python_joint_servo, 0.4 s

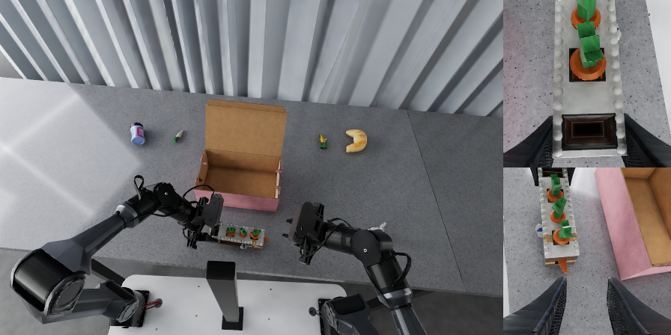R joints 15 48 -44 33 60 -74, 168 -140 163, 37 61 -70, 93 -28 25, 31. L joints -28 84 -50 -39 56 89, 191 65 65, -2 -54 -84, -99 12 -5, 46. Camera -100 -31 834, 56 -1 -83, 3 -100 3
right.servo_j([0.262, 0.842, -0.765, 0.582, 1.047, -1.286])
right.gripper.move(0.031)
left.servo_j([-0.486, 1.458, -0.871, -0.686, 0.979, 1.548])
left.gripper.move(0.046)

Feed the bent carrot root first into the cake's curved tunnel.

left.servo_j([-0.484, 1.441, -0.866, -0.736, 0.994, 1.555])
left.gripper.move(0.000)
